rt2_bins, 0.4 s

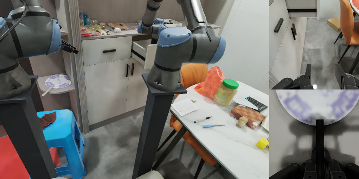R 708 -523 -183, -1 0 -100, -94 -35 1, 16. L 377 100 6, 29 -77 -57, -93 -36 0, 42. Camera -565 -3 394, 78 -24 -57, -22 -97 11

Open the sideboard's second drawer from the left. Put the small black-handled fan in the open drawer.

0 128 128 128 128 128 128 255 126 132 127 126 128 126 133
